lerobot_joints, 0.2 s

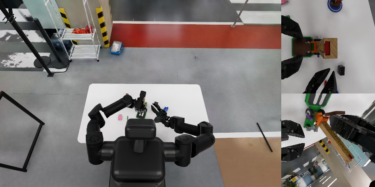R joints -46 -53 94 -92 -8 -3 -33, 518 -118 88, 82 53 -20, 46 -42 78, 17. L joints -57 20 -68 -86 125 47 77, 457 -12 95, 28 -10 -96, -29 -96 1, 47. Camera -189 -4 1384, 54 0 -84, 1 -100 1
{"right_j1.pos": -46.4, "right_j2.pos": -52.6, "right_j3.pos": 93.6, "right_j4.pos": -92.4, "right_j5.pos": -7.7, "right_j6.pos": -2.8, "right_j7.pos": -33.0, "right_grip.pos": 17, "left_j1.pos": -57.5, "left_j2.pos": 20.1, "left_j3.pos": -68.0, "left_j4.pos": -86.5, "left_j5.pos": 124.6, "left_j6.pos": 47.4, "left_j7.pos": 77.0, "left_grip.pos": 50}

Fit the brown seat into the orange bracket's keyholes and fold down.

{"right_j1.pos": -46.4, "right_j2.pos": -52.6, "right_j3.pos": 93.6, "right_j4.pos": -92.4, "right_j5.pos": -7.7, "right_j6.pos": -2.8, "right_j7.pos": -33.0, "right_grip.pos": 17, "left_j1.pos": -59.8, "left_j2.pos": 20.7, "left_j3.pos": -71.4, "left_j4.pos": -86.2, "left_j5.pos": 125.6, "left_j6.pos": 45.4, "left_j7.pos": 75.2, "left_grip.pos": 4}
